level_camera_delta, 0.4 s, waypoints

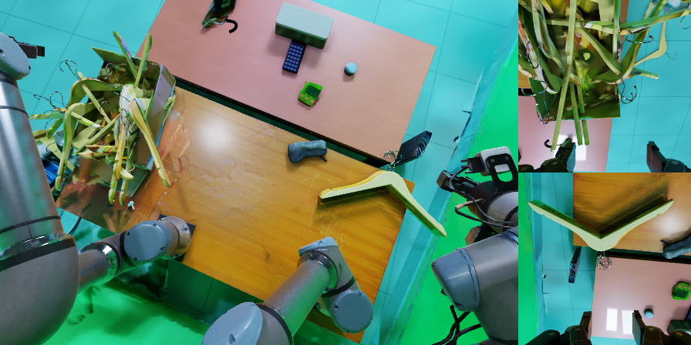R 437 593 94, 15 87 46, -95 1 31, 45. L -560 585 417, 15 87 48, -95 -1 32, 74. Camera 1030, 0 98 18, 100 0 0

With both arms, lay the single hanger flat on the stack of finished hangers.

done
